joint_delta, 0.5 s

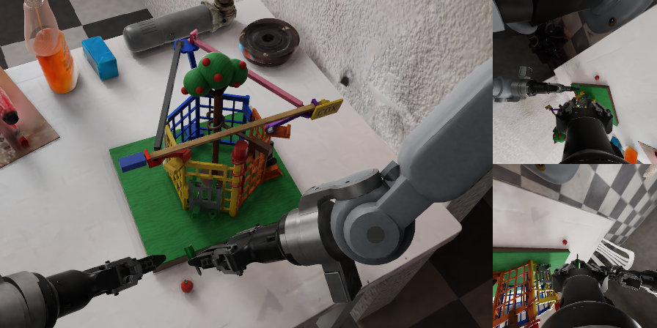R joints 36 69 -109 124 -43 -25 -22, 370 80 138, 38 61 -69, -44 78 45, 12. L joints 56 -3 12 -118 72 -28 -13, 371 145 179, 27 -78 -57, 35 63 -69, 29. Camera 66 184 845, 51 -28 -81, -38 -92 8

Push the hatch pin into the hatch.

R481494522488460530491488 L500500500500500500500499
